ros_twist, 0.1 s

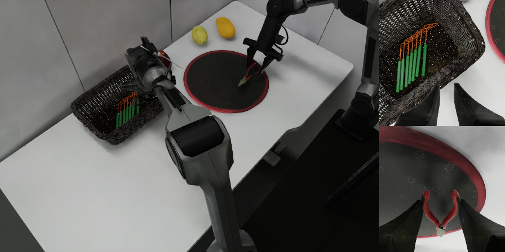R 358 -262 51, -4 34 -94, -99 -12 0, 47. L 457 127 159, 27 -23 -93, -59 -81 3, 17. Camera -14 451 839, 38 -39 -84, -71 -71 1

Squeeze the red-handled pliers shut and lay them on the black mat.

right_twist: {linear: {x: 0.058, y: 0.037, z: 0.112}, angular: {x: -0.01, y: -0.02, z: -0.11}}
right_gripper: {position: 0.004}
left_twist: {linear: {x: 0.007, y: -0.002, z: -0.002}, angular: {x: 0.00, y: 0.00, z: 0.00}}
left_gripper: {position: 0.016}
